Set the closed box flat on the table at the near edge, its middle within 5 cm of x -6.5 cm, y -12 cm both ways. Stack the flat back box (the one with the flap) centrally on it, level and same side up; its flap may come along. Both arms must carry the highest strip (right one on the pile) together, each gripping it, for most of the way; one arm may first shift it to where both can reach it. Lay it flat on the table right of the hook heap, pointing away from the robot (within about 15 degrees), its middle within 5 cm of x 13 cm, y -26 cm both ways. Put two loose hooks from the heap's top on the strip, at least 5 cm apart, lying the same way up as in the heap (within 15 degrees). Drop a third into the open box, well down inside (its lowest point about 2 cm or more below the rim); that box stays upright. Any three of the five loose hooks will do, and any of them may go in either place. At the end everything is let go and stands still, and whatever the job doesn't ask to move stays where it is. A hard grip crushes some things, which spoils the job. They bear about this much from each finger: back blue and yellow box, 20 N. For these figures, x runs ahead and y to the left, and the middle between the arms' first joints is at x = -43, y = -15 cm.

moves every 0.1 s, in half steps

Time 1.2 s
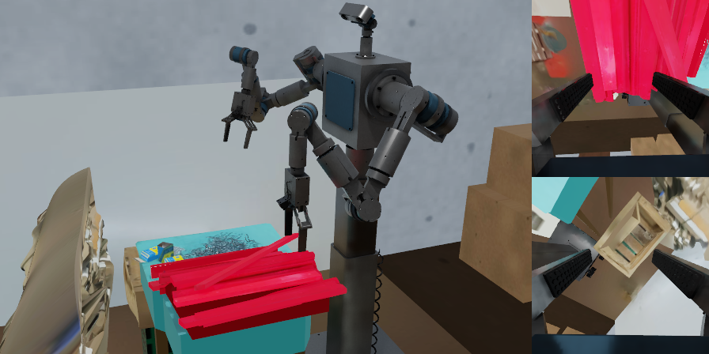C520 R472667812480597489418489556093e496643864 L524679618499600501468499595092e572648615

L487490508499500504460
L467476514497500509460
L444460525495498515471
L426448533493496519491e460464498
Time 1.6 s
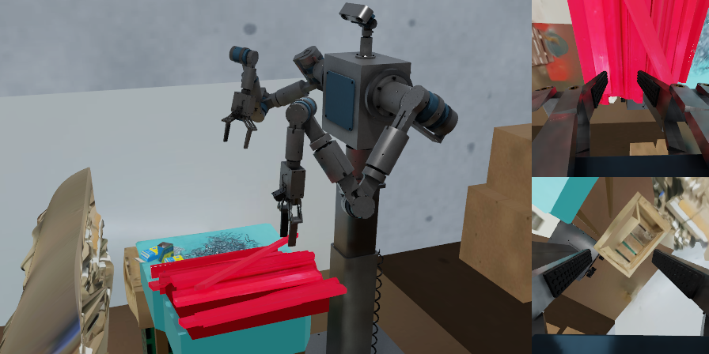C520 R472667812480597489418489556093e496643864 L517674622493600498466499594050e567646617

L418442539493498521500e459458496
L421442537491500520500
L420442539491498520500
L420442539493496521500
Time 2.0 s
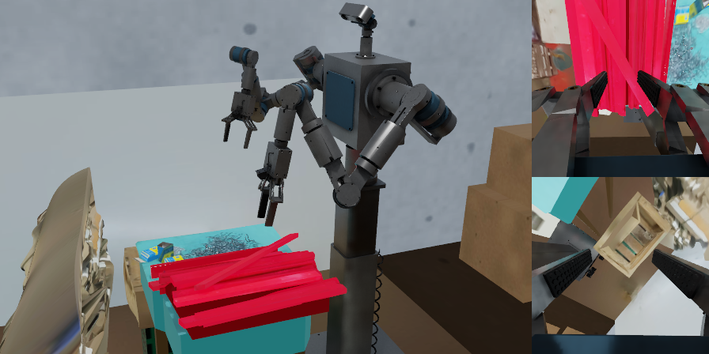C520 R472667812480597489418489556093e496643864 L503664629481598493465500594051e559639619

L420442539493498521500e461456509
L421442537491498520500e464454506
L421440537491498520500
L420440539492498523500
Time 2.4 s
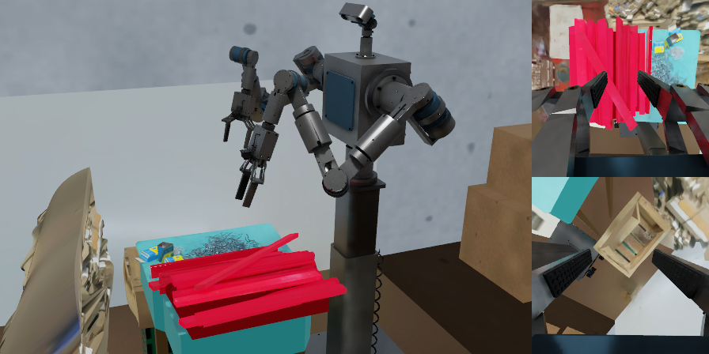C520 R472667812480597489418489556093e496643864 L484652638466593485462501593051e550630623

L439454529494498517500
L457466519496498511500
L478480509498500506500
L492490504
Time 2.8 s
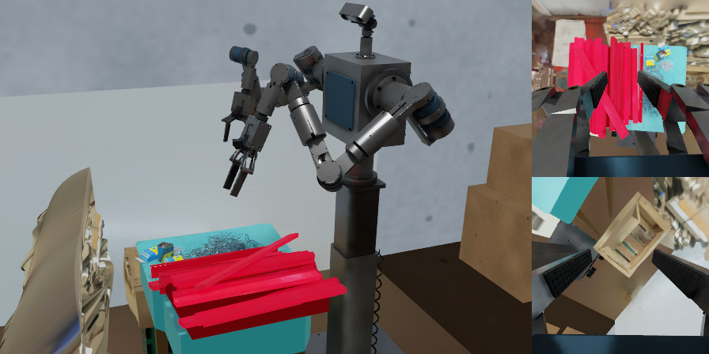C520 R472667812480597489418489556093e496643864 L477647642461590483461501592051e547626626

L496494501
L496496499
L496496499
L496494501
L498496499
hold
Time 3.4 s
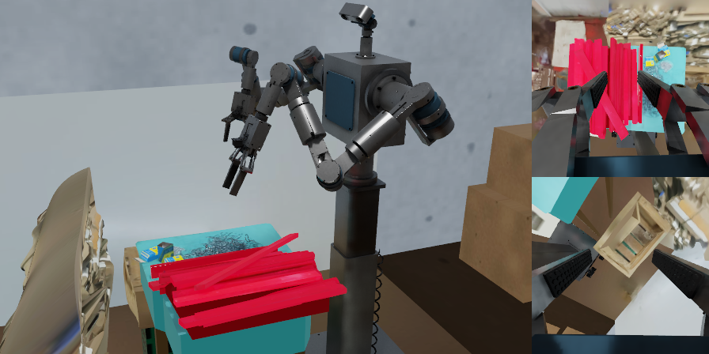C520 R472667812480597489418489556093e496643864 L477646642460590483461501592051e547626626

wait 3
L490508505501498503500e501504503
L467526514503494503500e502512511
L441552523502488505500e500522523
L416578532502486507500e502532535
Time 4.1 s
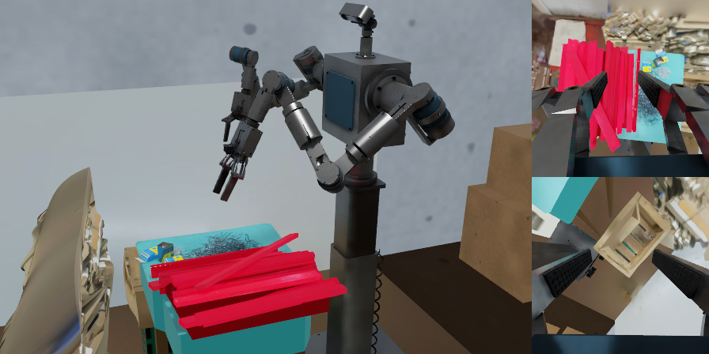C520 R472667812480597489418489556093e496643864 L467653645458589482456498590051e547629629

L402598535498486510500e505538544
L397610537495488513500e508542550
L398618540492492516500e511544553
L406618543489498517500e513542553
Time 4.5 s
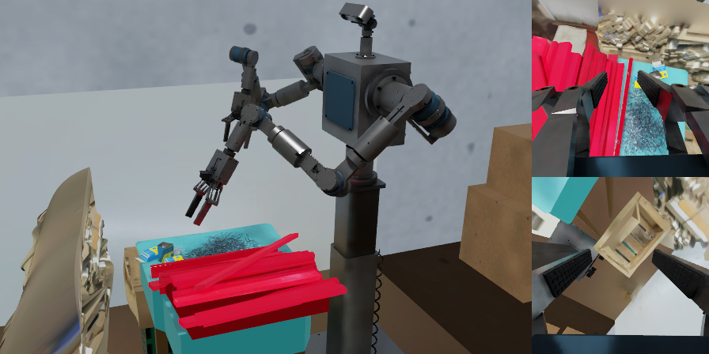C520 R472667812480597489418489556093e496643864 L445677653450583474450496586051e549637640

L421612548488504517500e515538552
L436600554486508516500e514532550
L451584554487512512500e512526543
L466562547490512509500e510520531
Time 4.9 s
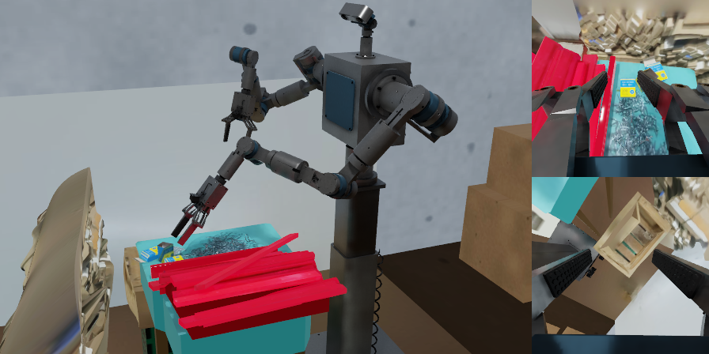C520 R472667812480597489418489556093e496643864 L433697664440575470455500589051e551643649

L483536530495508507500e508512518
L493514512e504506506
L499504502
hold
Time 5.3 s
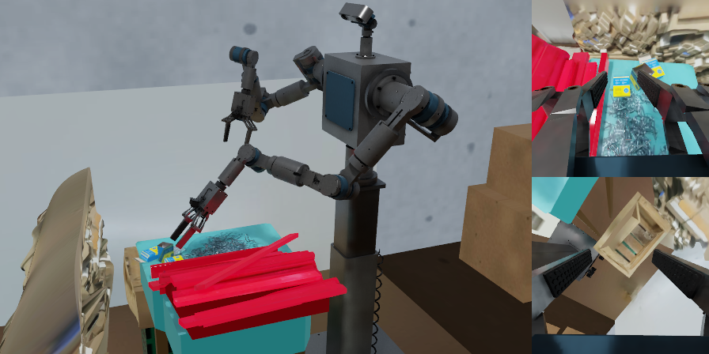C520 R472667812480597489418489556093e496643864 L432700667438573471458500591051e552645651

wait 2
L500506500500498500493
L500510500502498501493
L502510501502500501486
L503512499502500501486
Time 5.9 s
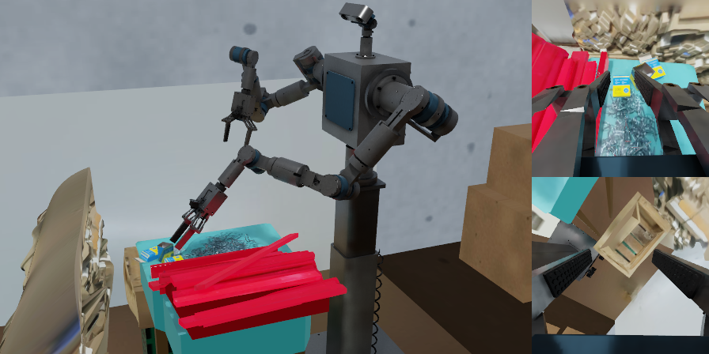C520 R472667812480597489418489556093e496643864 L431701666438573471457499590038e552645651

L501510498502500501489
L501506498
L500516500
L500526500e509510512
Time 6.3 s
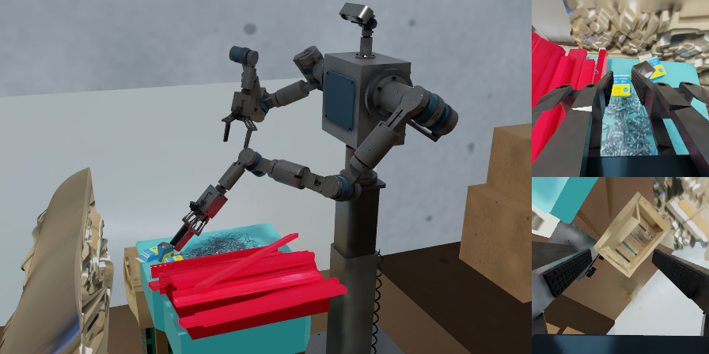C520 R472667812480597489418489556093e496643864 L431704666437573472457498590031e553646651

L502528501e508512513
L501526503
L500524500
L500520500
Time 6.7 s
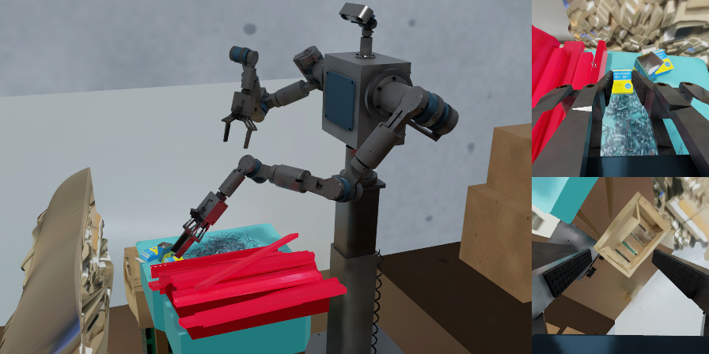C520 R472667812480597489418489556093e496643864 L431709666438573472457498590031e555648652

L500512500501500498520
L500502500500500500520
L500498500500500500513
hold
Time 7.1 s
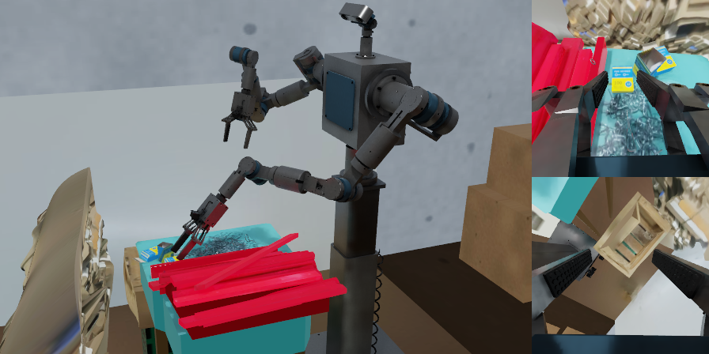C520 R472667812480597489418489556093e496643864 L432710666438573472457498590049e555648652

hold
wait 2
L500512500
L500524500
L500528500
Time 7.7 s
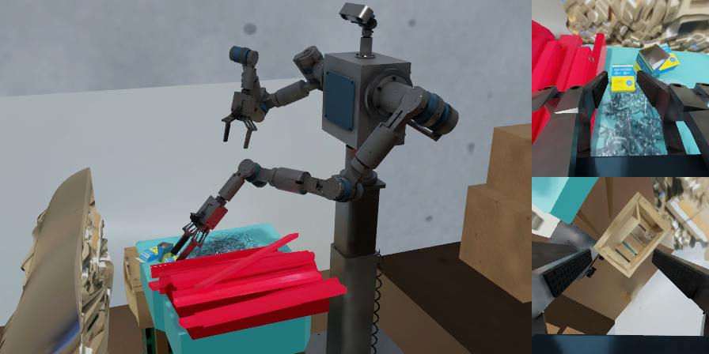C520 R472667812480597489418489556093e496643864 L431712666438573472457498590049e555648652

L500522500
L500510500500500500493
L500502500500500500493
L500500500500500500486
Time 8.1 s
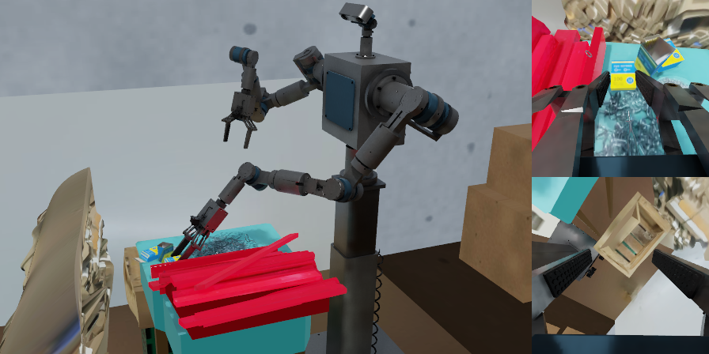C520 R472667812480597489418489556093e496643864 L431715666438573472457498590041e555648653

L500500500500500500486
L500500500500500500486
L500500500500500500486
L500500500500500500493
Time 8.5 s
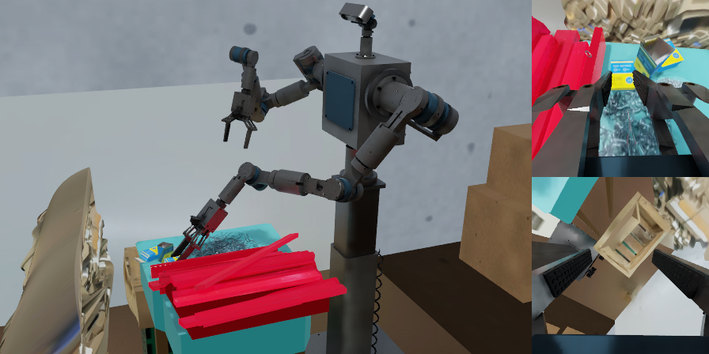C520 R472667812480597489418489556093e496643864 L431715666438573472457498590034e555648653

L500500500500500500493
L500490500500500500493
L500478500
L500452500
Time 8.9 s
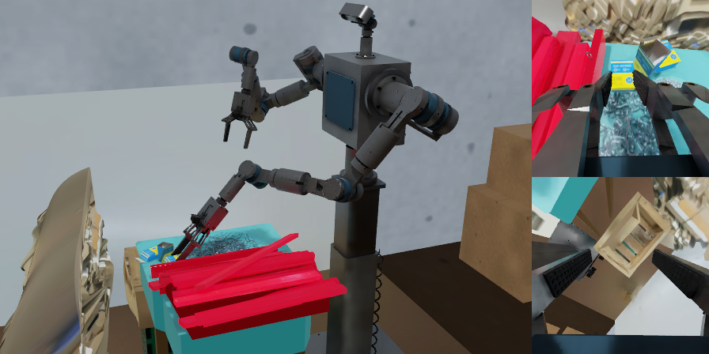C520 R472667812480597489418489556093e496643864 L432712667438574472457498590034e555648653

L500426500
L501416504
L502416507500504500490
L511426536500516500490
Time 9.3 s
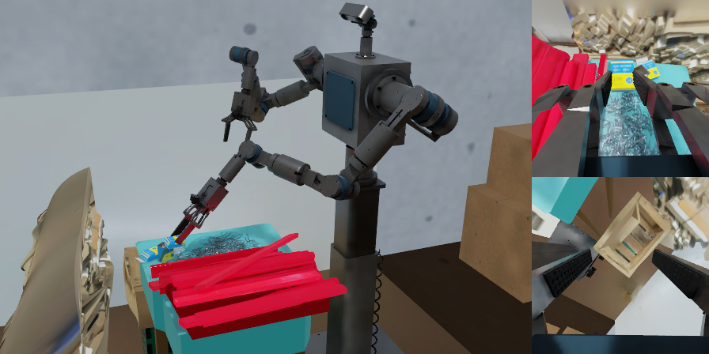C520 R472667812480597489418489556093e496643864 L432695669437573474460498592034e553646651

L518436562500526500490
L523442576500532500490
L527444580500534500490
L528446582500534500490
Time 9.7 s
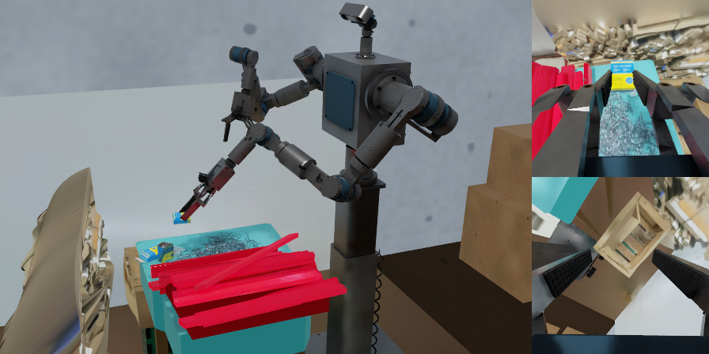C520 R472667812480597489418489556093e496643864 L436683682433573487479498598034e553646649

L527446584500534500490
L527444584500536500490
L527444584500536500490e493492508
L527444584502534501490e490490511
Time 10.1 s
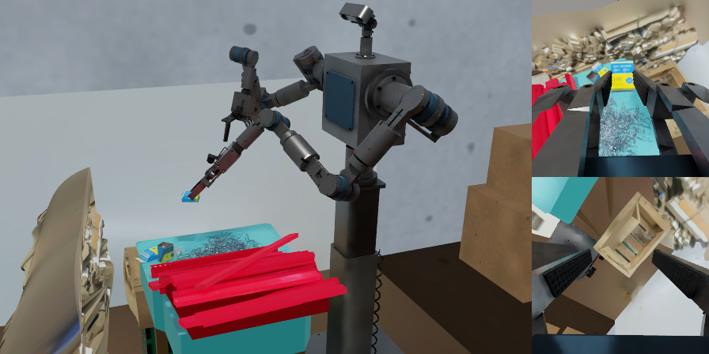C520 R472667812480597489418489556093e496643864 L443671702432573507509498600034e551643648

L528444587502534501490
L521456565500526500490
L515466546500520500490
L507482522500510500490
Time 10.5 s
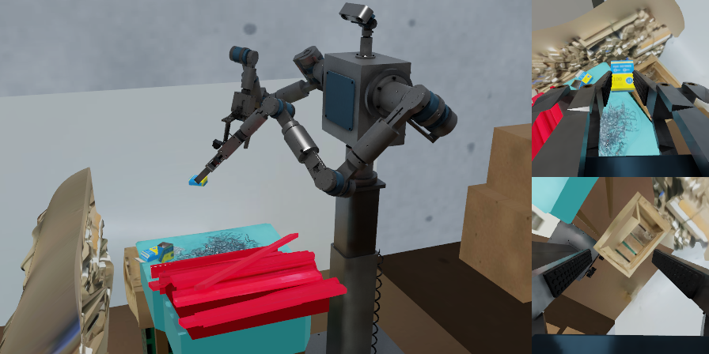C520 R472667812480597489418489556093e496643864 L447663715435573519526498597034e549640649

L501496504
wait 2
L502502501e502502501
L509514499499506497490e507508498
L520530497498512493490e515518495
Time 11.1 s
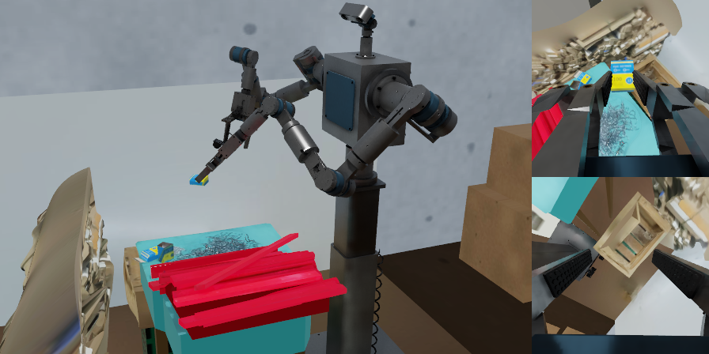C520 R472667812480597489418489556093e496643864 L448664715436574521529498596034e550641649

L532542494497514490490e521526495
L541552493497518490490e528532493
L550560492498524489490e536540489
L557568491500528489490e540542489
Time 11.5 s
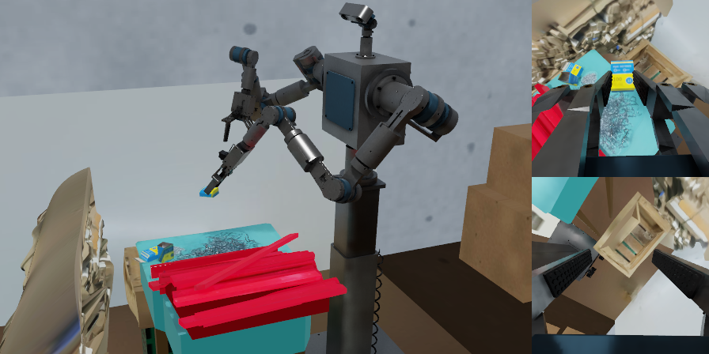C520 R472667812480597489418489556093e496643864 L457675713446579529544498590034e556648648

L562568493502528490490e547546487
L571570492502530490490e550546490
L575566493503534492490e556546492
L579564492504534495490e560544492
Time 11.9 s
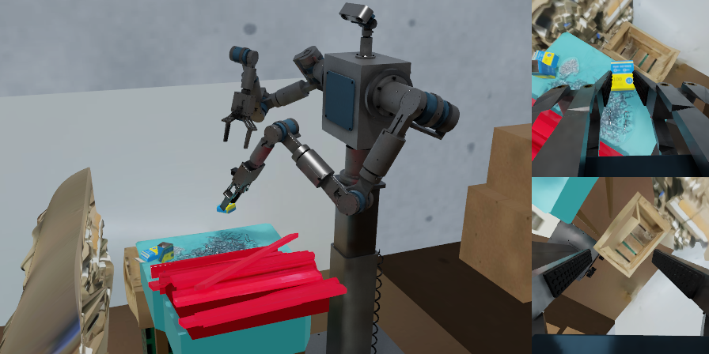C520 R472667812480597489418489556093e496643864 L472689712459581542565494576034e567658646

L582558491505534498490e562542493
L582552491504534499490e564538493
L579546492506532500490e563534495
L575540491508530503490e563532495
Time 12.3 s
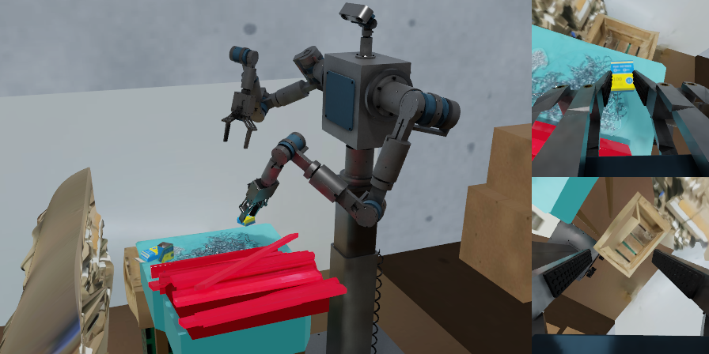C520 R472667812480597489418489556093e496643864 L489699710471579554582492556034e580665644

L571534492506528506490e563528495
L567530492506524506490e561524495
L560524492506520506490e554520496
L551518493506518506490e547516498
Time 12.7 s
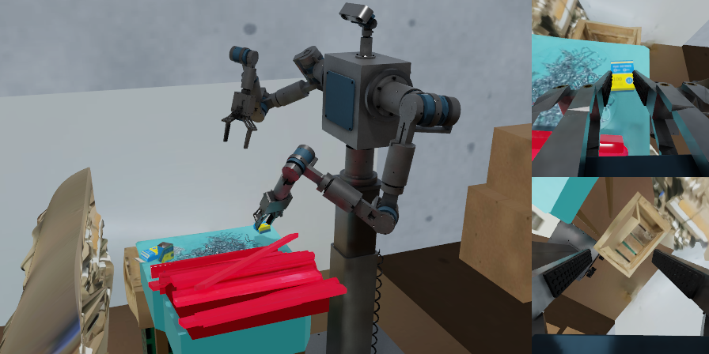C520 R472667812480597489418489556093e496643864 L502704708476575562591495541034e591670643

L541514493504516506490e537512498
L529510496502510505490e529508498
L518504498503506503490e520504499
L509502499e509502499
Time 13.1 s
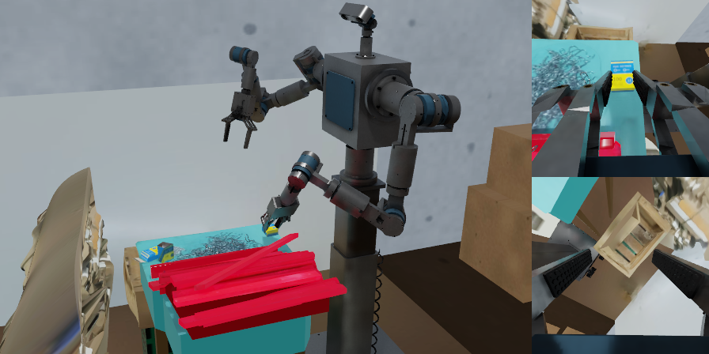C520 R472667812480597489418489556093e496643864 L507706708479573565594497534034e597672643

hold
hold
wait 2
L500512500
L500524500
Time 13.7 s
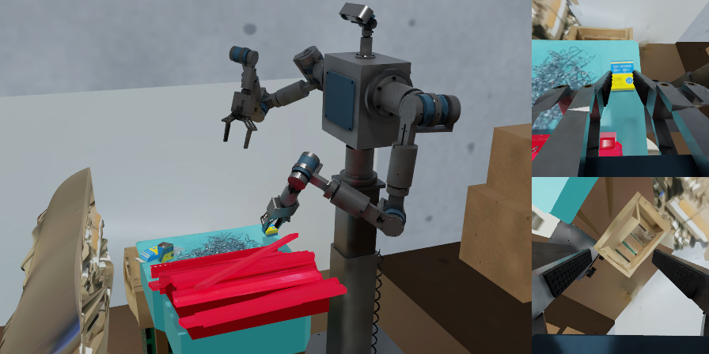C520 R472667812480597489418489556093e496643864 L507707708479573565594498533034e597672643

L500528500498498499490
L500530500
L500522500
L500518500
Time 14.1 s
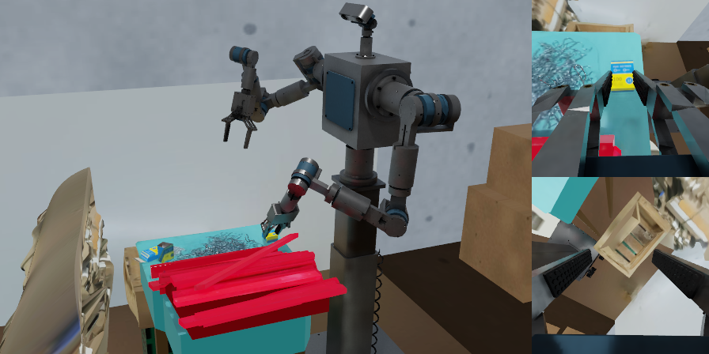C520 R472667812480597489418489556093e496643864 L507713708479573565594497534034e599672644

L500518500
L500512500500500500521
L500504500500500500521
L500500500500500500516
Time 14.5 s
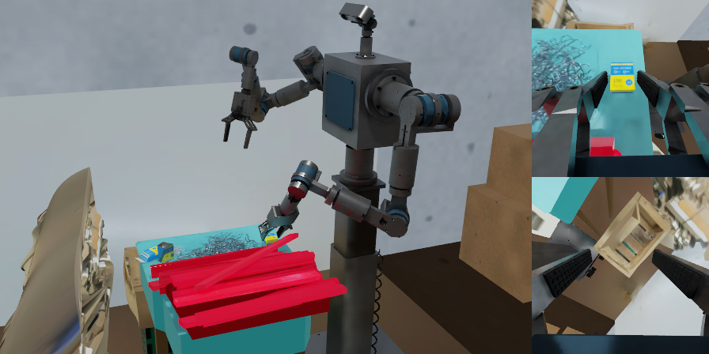C520 R472667812480597489418489556093e496643864 L507714708479573565594497534051e600672644

hold
hold
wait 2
L500490500
L500478500
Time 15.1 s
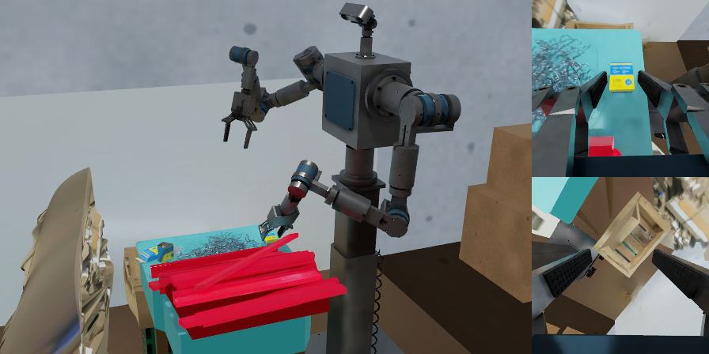C520 R472667812480597489418489556093e496643864 L508714708479573565594497534053e599672644

L474456484500488500507
L448440468499476497507
L430438458498468495505
L421440453498464495500
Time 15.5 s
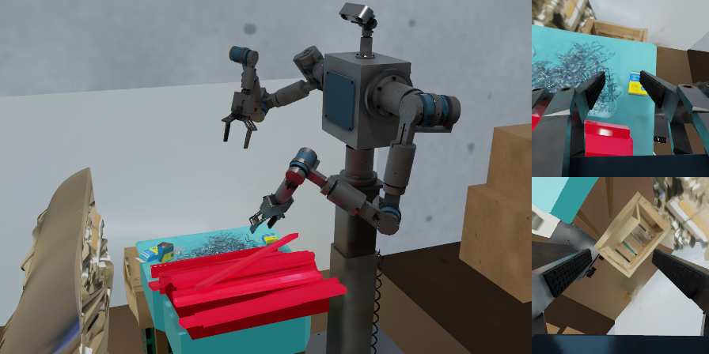C520 R472667812480597489418489556093e496643864 L496703701469575559586495551058e592670645

L418440449498464495500
L418440449499464496500
L416438451499464496500e439470487
L418440451498464495500e435464481
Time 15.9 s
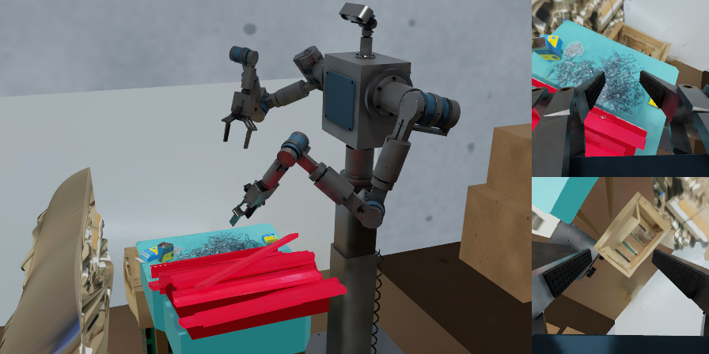C520 R472667812480597489418489556093e496643864 L479690690458577548568491573058e580665645

L418440449497466497500
L418440449498466495500
L436452460498472495500
L454462473498480499500e462468476
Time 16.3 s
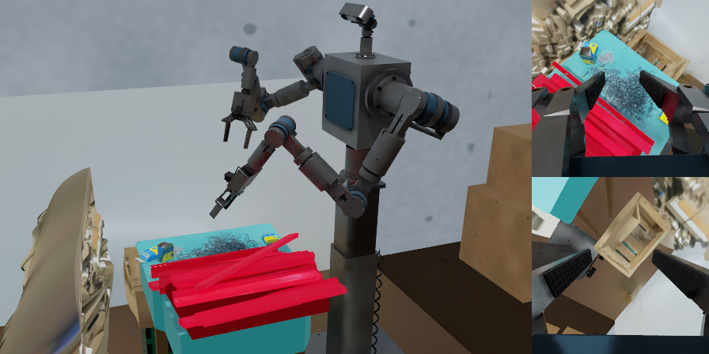C520 R472667812480597489418489556093e496643864 L464679681451579536550491586058e568658645

L478482486500490500500e485482471
L494496494
hold
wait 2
L500502494499496497500e498498499
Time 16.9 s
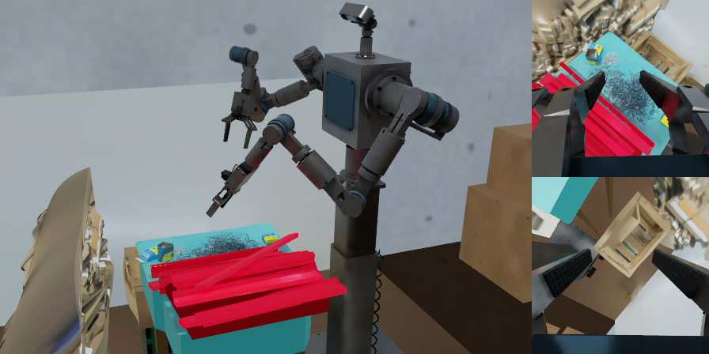C520 R472667812480597489418489556093e496643864 L462678679450579535547491588058e566656642

L502508475498486493500e497498501
L508516450496474488500e500500500
L512520426495462485500e498500499
L517522406493452483500e498498499
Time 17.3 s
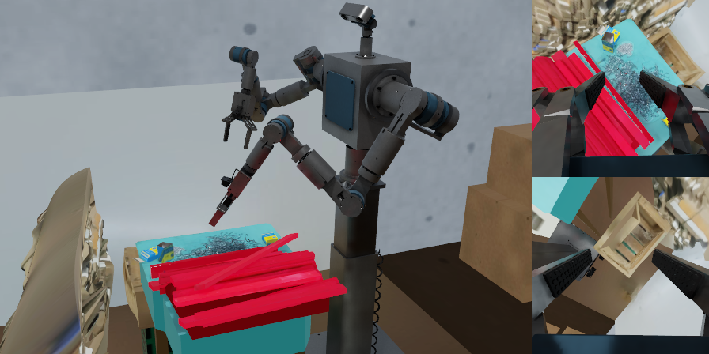C520 R472667812480597489418489556093e496643864 L465682667452585521524490597058e566656642

L524520392493442483500e498498499
L531512384493436485500e496498499
L539508380492432487500e496496499
L545500380493430489500e496496499
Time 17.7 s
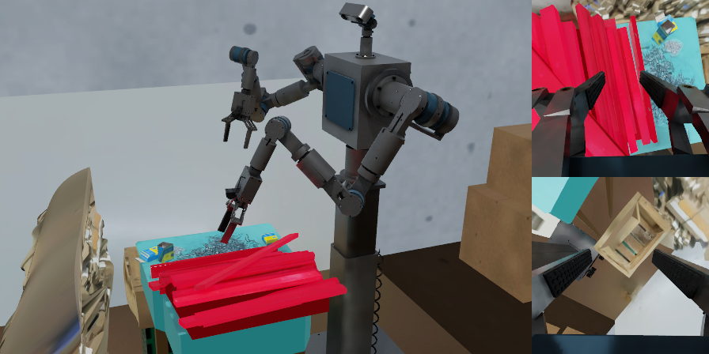C520 R472667812480597489418489556093e496643864 L472684642458591494474494596058e565655642

L551492389492430493500e496496499
L553488400492432497500e496498499
L552484415494440500500e498498499
L545484433493450502500e498498499
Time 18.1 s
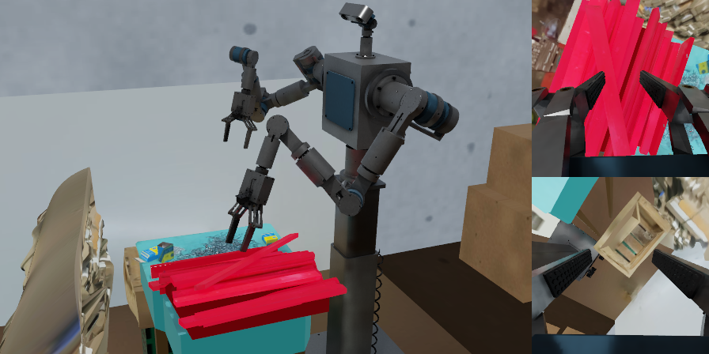C520 R472667812480597489418489556093e496643864 L483682623468590472432499574058e565655641

L534488453495462502500e498498499
L521492471497478501500e498498499
L509496488498492499500e500500500
hold
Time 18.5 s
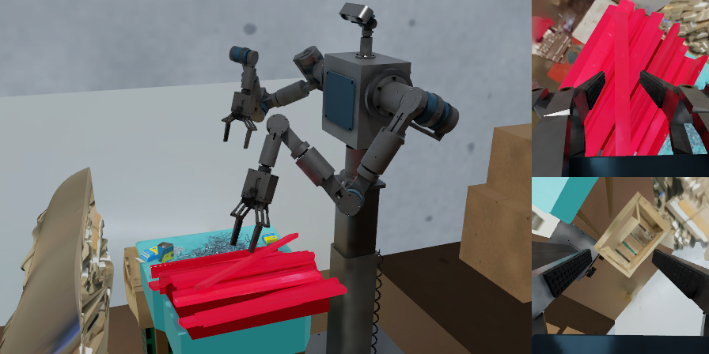C520 R472667812480597489418489556093e496643864 L486680617472590465423500564058e564654641

hold
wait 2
R496500492e499500497
R490502475494502500500e499502491
R477502451488502498500e499508485
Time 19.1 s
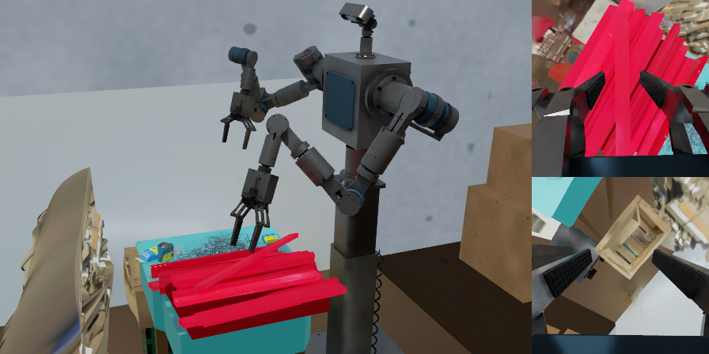C520 R470667809480597486418491556093e495643862 L486680617472590465423500563058e564654641

R467502426482504496500e495508473
R458504404478506496500e493512466
R448506386475508498500e494514457
R438506371474510497500e494514451
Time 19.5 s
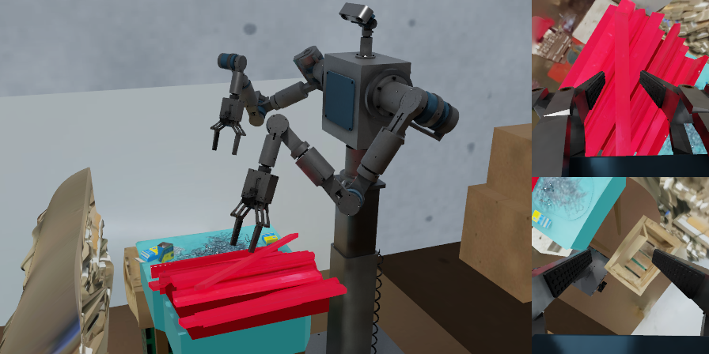C520 R460668787481594471421503561093e494645855 L486680617472590465423500563058e564654641

R431508362472512496500e494514445
R424514356473512499500e496514441
R419520352475514499500e498512435
R415528352477516500500e499512432
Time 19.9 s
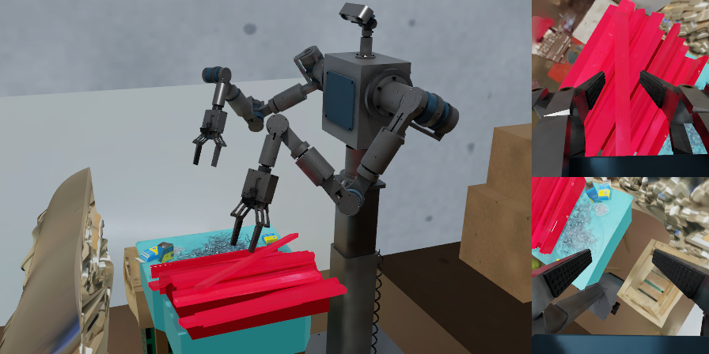C520 R443672757479587455428517567093e493648842 L486680617472590465423500563058e564654641

R415536352480516503500e502510429
R418542356483516505500e503508427
R424548364487514508500e506504425
R428552370490512511500e509504429
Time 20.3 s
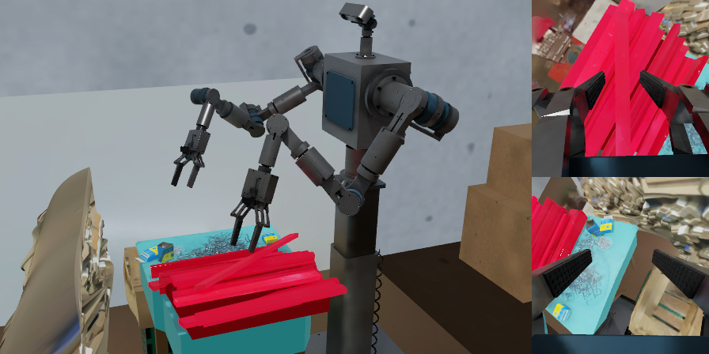C520 R428680731471581449435522572093e494649828 L486680617472590465423500563058e564654641

R436556377493510514500e511502428
R446554385494508517500e514500431
R455552395496506518500e516498433
R463546402499504521500e517496436
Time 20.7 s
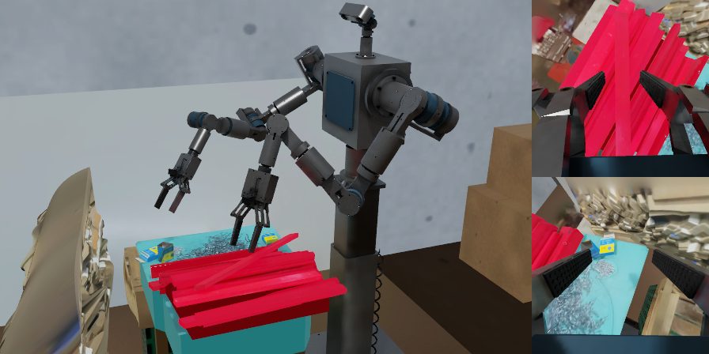C520 R414693704456573448437517576093e497649812 L486680617472590465423500563058e564654641

R473540410499500521500e517494440
R481534417499498521500e517494447
R488526428501498522500e517494453
R493518436501496520500e516494457
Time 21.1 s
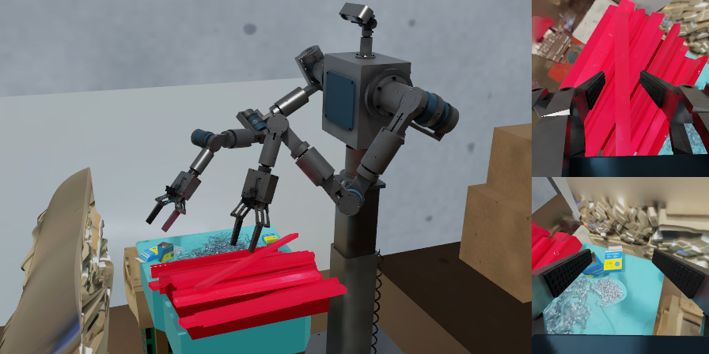C520 R410699689447566447435508576093e500648802 L486680617472590465423500563058e564654641

R498514446500494517500e515494465
R500510458499494515500e511496474
R502506471500496511500e509496480
R502502482e505496487
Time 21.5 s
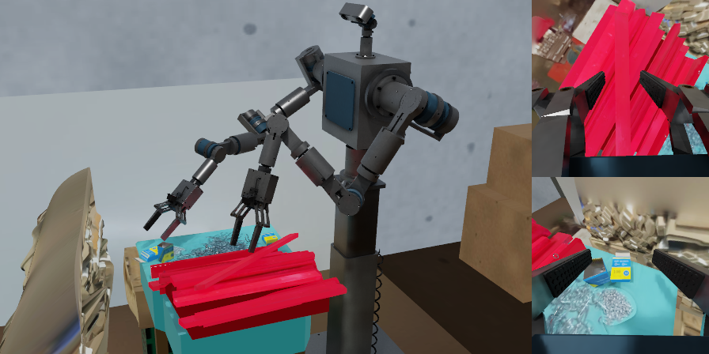C520 R410702680442560446432501574093e503647797 L486680617472590465423500563058e564654641

R501500492e500496494
hold
hold
hold
hold
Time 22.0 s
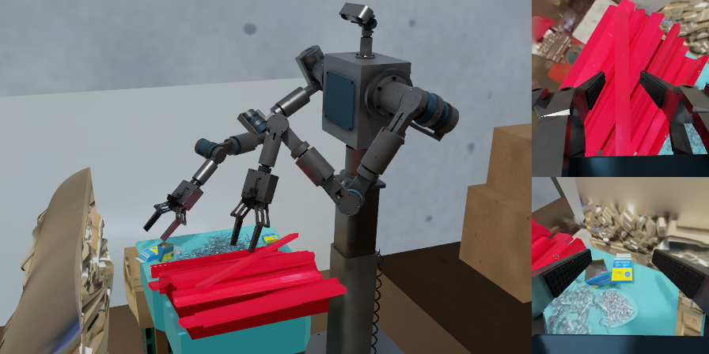C520 R410702679442560446432501573093e503647796 L486680617472590465423500563058e564654641

R500500500499500502460
R500502500499502502460
R501502503499502502460
R501502503499502502460
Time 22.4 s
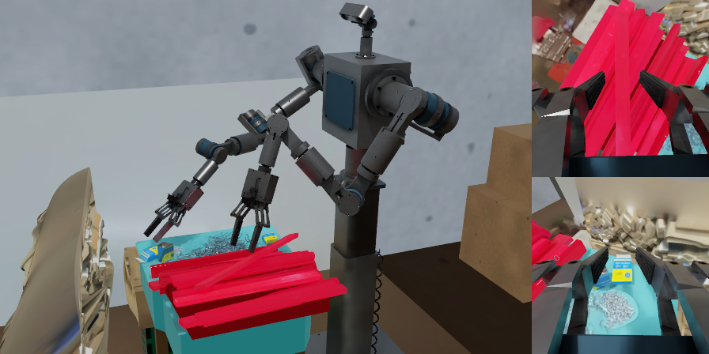C520 R409701679440559446433500574040e503647796 L486680617472590465423500563058e564654641

R500502500497502501461
R500502500497502503475
R502502501497502503493
hold
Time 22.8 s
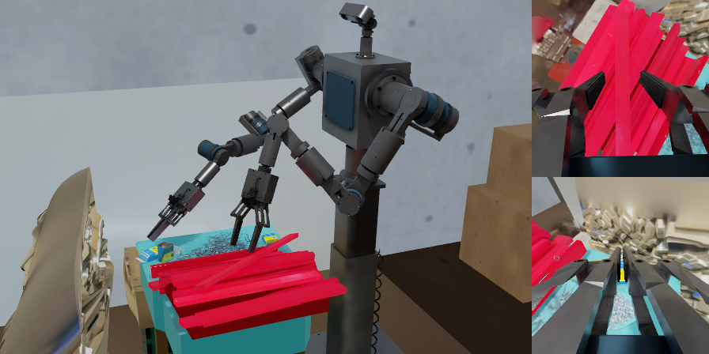C520 R410702679439558445433501575004e504649796 L486680617472590465423500563058e564654641

R499502502499502502500
R499502502497504503500e518512496
Re520514497
R504504501497502503500
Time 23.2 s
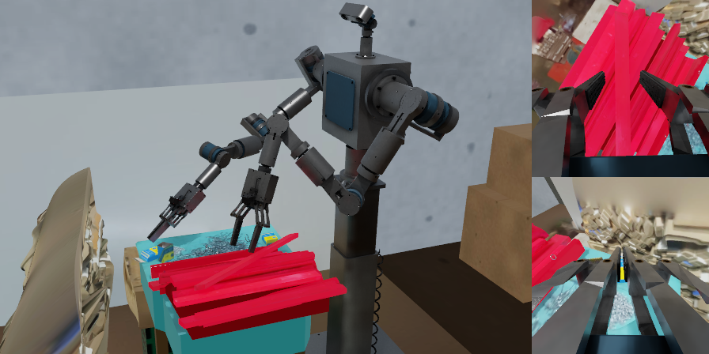C520 R410702680438556446435501576004e506650796 L486680617472590465423500563058e564654641

hold
hold
R499502502499504504500
R499502502497504503500
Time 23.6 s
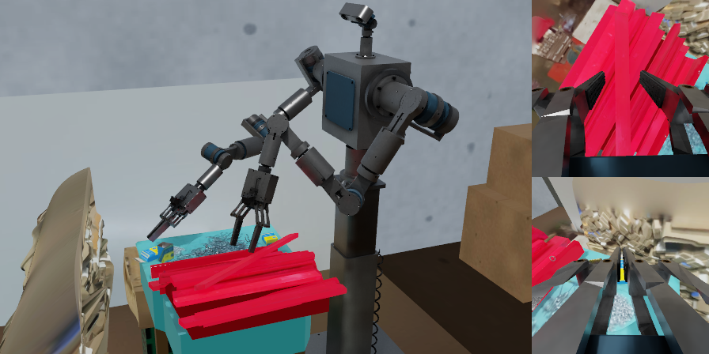C520 R410703680436555446436500577004e507651796 L486680617472590465423500563058e564654641

hold
R499500502
R501502503
R502506501
